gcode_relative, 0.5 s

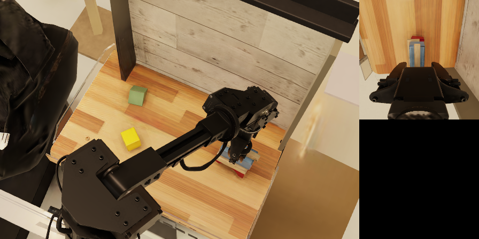R 308 -137 107, 1 -1 -100, 100 -7 1, 38. Camera 9 -160 886, 35 16 -92, 42 -91 0

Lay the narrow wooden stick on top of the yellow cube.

G91 G1 X1.5 Y-0.6 Z-10.7 A0.2 B-0.1 C-0.3 S33.3
